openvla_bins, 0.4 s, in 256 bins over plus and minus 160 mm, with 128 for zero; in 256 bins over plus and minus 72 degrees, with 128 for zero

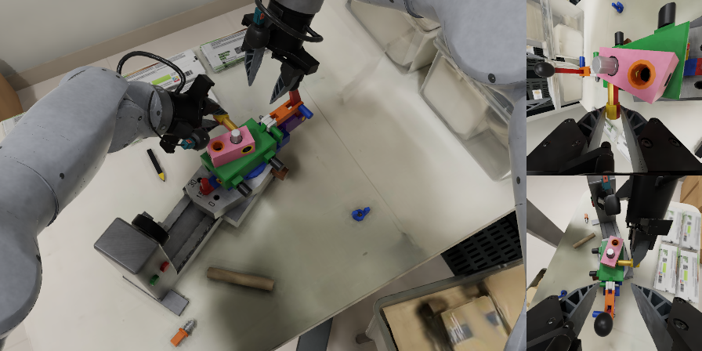R -1 -140 726, -31 68 67, -68 -65 34, 49. L -80 -106 791, 54 -8 83, -53 74 42, 21. Camera 809, 0 -46 -89

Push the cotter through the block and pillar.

125 135 130 128 128 128 184 127 128 127 128 128 128 0
